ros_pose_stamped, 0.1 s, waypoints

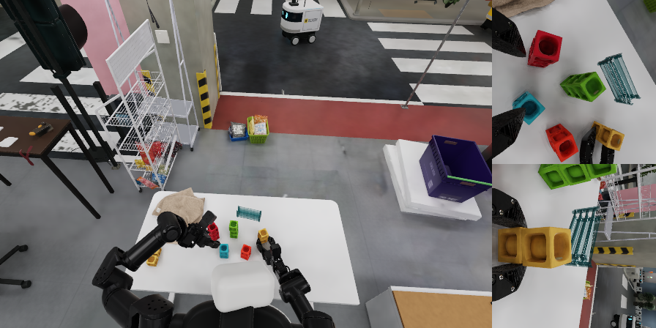R 526 -87 21, 85 36 -38, 39 -92 0, 44. L 447 168 157, 38 -31 -87, -64 -77 0, 69. Camera -74 -26 1335, 66 4 -75, 8 -100 1
right_pose: {position: {x: 0.5261, y: -0.0868, z: 0.0211}, orientation: {x: -0.812, y: -0.167, z: -0.548, w: 0.110}}
right_gripper: {position: 0.0439}
left_pose: {position: {x: 0.4467, y: 0.1680, z: 0.1572}, orientation: {x: 0.909, y: -0.328, z: 0.242, w: 0.085}}
left_gripper: {position: 0.0691}

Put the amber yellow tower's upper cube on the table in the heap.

right_pose: {position: {x: 0.5262, y: -0.0862, z: 0.0214}, orientation: {x: -0.811, y: -0.168, z: -0.549, w: 0.111}}
right_gripper: {position: 0.0371}
left_pose: {position: {x: 0.4672, y: 0.1011, z: 0.1543}, orientation: {x: 0.884, y: -0.391, z: 0.236, w: 0.101}}
left_gripper: {position: 0.0695}
